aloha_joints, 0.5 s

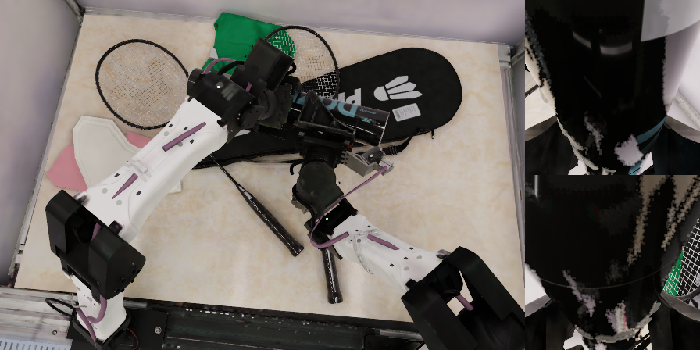R joints 43 112 55 55 54 83, 453 -51 173, 98 -20 -4, -7 -14 -99, 63. L joints -32 123 113 -49 -3 -109, 460 -5 153, 46 -24 -85, 86 -13 50, 62. Camera 154 23 771, 25 2 -97, 10 -99 0
[-0.551, 2.139, 1.980, -0.849, -0.045, -1.910, 0.72, 0.749, 1.954, 0.963, 0.967, 0.946, 1.440, 0.72]

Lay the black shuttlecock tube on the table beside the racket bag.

[-0.550, 2.139, 1.980, -0.847, -0.046, -1.904, 1.00, 0.747, 1.954, 0.963, 0.967, 0.940, 1.437, 0.26]
